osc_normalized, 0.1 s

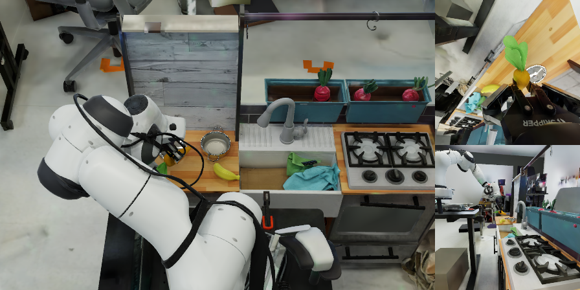R 541 164 88, 22 -22 -95, 72 70 0, 27. Camera -485 -23 1508, 60 3 -80, 5 -100 0

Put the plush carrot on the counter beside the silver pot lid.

[-0.028, 0.051, -0.046, -0.002, 0.000, -0.059, 0.99]
